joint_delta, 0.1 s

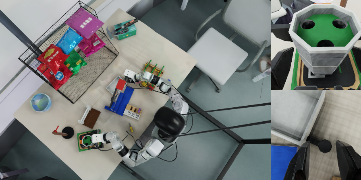R joints -59 -35 18 28 39 68 8, 407 -158 36, 54 19 -82, 31 -95 -1, 35. L joints -23 44 4 -12 -70 35 72, 334 332 113, 62 65 -43, 72 -69 -1, 81. Camera 93 189 1331, 17 -23 -96, -80 -60 0

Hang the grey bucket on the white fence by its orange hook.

R495505509515492490503465 L492501495535517489471501
